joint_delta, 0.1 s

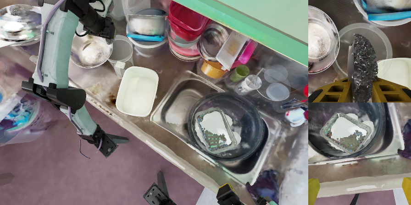R joints -40 62 64 -62 -27 -33, 238 -331 237, 62 6 -78, 2 -100 -6, 94. L joints 27 110 133 -90 0 -1, 362 416 307, 34 18 -92, 47 -88 0, 18. Camera 179 -7 776, 20 19 -96, 67 -74 -1

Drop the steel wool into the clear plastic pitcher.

R493493496538511504501 L504505492466505509482
